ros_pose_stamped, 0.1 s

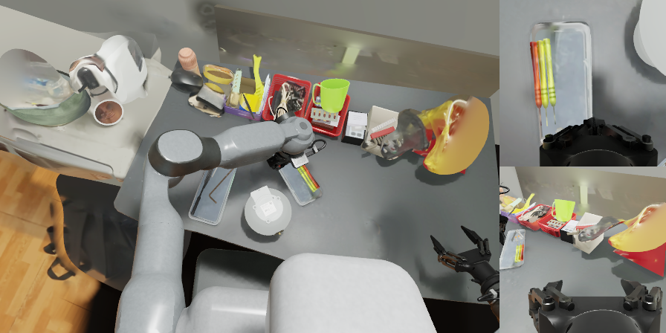R 296 -454 197, 76 31 -57, 37 -93 -1, 89. L 494 -4 14, -2 5 -100, -54 84 5, 3. Camera 59 58 1311, 32 2 -95, 9 -100 1
right_pose: {position: {x: 0.2956, y: -0.4541, z: 0.1971}, orientation: {x: -0.870, y: -0.165, z: -0.456, w: 0.091}}
right_gripper: {position: 0.0894}
left_pose: {position: {x: 0.4937, y: -0.0038, z: 0.0139}, orientation: {x: 0.283, y: -0.959, z: -0.026, w: 0.003}}
left_gripper: {position: 0.0027}

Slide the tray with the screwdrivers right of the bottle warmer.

left_pose: {position: {x: 0.4829, y: -0.0186, z: 0.0149}, orientation: {x: 0.208, y: -0.978, z: -0.023, w: 0.007}}
left_gripper: {position: 0.0000}
